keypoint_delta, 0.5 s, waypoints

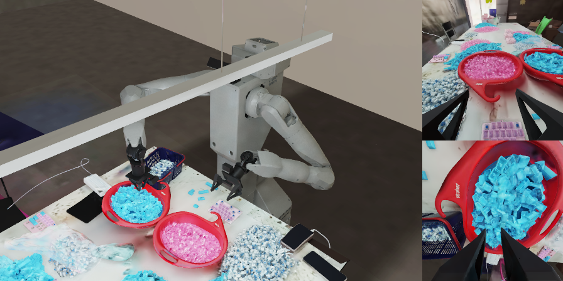R -325 1185 1350, 0 100 1, -57 0 -82, 28. L 41 1156 1274, -62 36 -70, -74 3 67, 89. Base. Head 0 55. Camera 1344, 0 56 83, 100 0 0

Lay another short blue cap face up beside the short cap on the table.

R457514496504501494493501504 L500500499500502501500501501 B500500500 E500501
